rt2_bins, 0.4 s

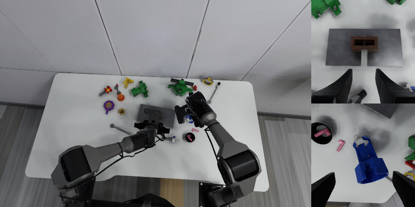R 358 -221 134, 16 -21 -96, 95 29 9, 96. L 304 -18 89, 49 -7 -87, -14 -99 0, 41. Camera 58 -45 958, 38 3 -92, 5 -100 -1

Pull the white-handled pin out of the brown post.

0 132 126 124 92 136 187 13 127 128 127 127 128 127 153
